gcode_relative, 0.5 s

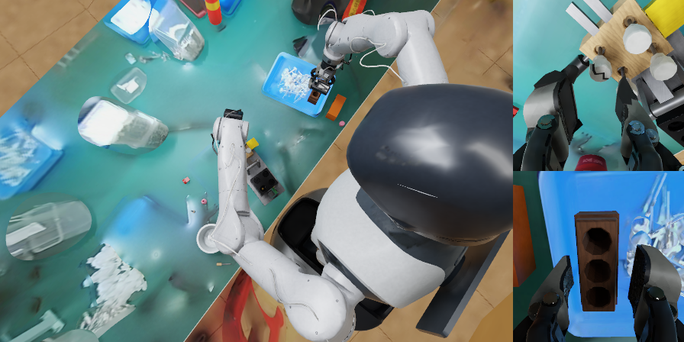R 381 -423 73, -8 36 -93, 98 21 0, 50. L 479 11 112, 10 -3 -99, -86 -51 -7, 30. Camera 215 203 1179, 12 -16 -98, -77 -63 1

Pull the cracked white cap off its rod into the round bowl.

T1 G91 G1 X21.0 Y116.0 Z20.4 A12.9 B2.6 C-8.6 S0.0
T2 G91 G1 X0.0 Y0.0 Z0.0 A0.0 B0.0 C0.0 S30.4
